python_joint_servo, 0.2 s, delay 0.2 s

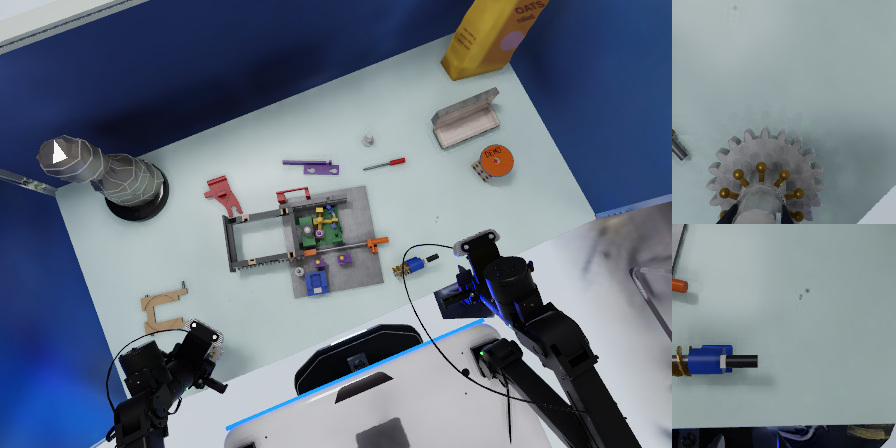R joints 8 55 60 -67 3 8, 222 -282 195, 47 -1 -88, -1 -100 0, 22. L joints 4 77 54 -57 11 52, 256 281 92, 17 -19 -97, -77 -64 -1, 18. Camera 284 -35 968, 14 -6 -99, -37 -93 0
right.servo_j([0.147, 0.956, 1.049, -1.170, 0.060, 0.133])
right.gripper.move(0.022)
left.servo_j([0.071, 1.337, 0.950, -0.991, 0.199, 0.900])
left.gripper.move(0.018)

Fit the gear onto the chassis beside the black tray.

right.gripper.move(0.023)
left.servo_j([-0.159, 1.412, 1.055, -0.981, 0.172, 0.680])
left.gripper.move(0.000)
